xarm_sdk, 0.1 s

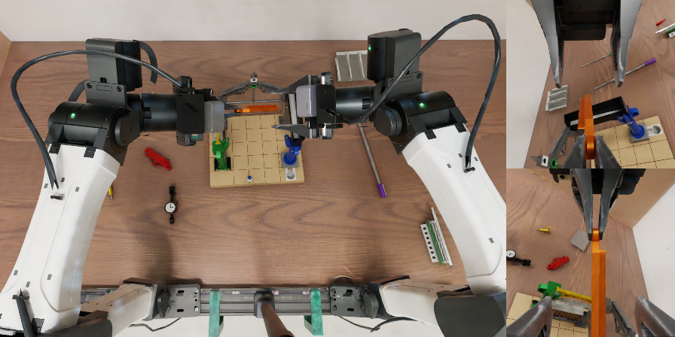R 327 -14 332, 11 95 -30, 87 6 48, 52. L 319 63 341, 23 -90 -37, -88 -3 -48, 6. Camera 62 32 784, 33 -1 -94, 0 -100 0
right.set_servo_cartesian([326.6, -13.7, 331.9, 122.2, -55.3, 146.2])
right.set_gripper_position(474)
left.set_servo_cartesian([318.8, 63.4, 341.3, -127.5, -53.1, -134.0])
left.set_gripper_position(57)

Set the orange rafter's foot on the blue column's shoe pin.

right.set_servo_cartesian([333.5, -3.7, 325.6, 123.3, -55.1, 144.3])
right.set_gripper_position(477)
left.set_servo_cartesian([318.5, 63.5, 341.4, -127.5, -53.1, -134.0])
left.set_gripper_position(0)
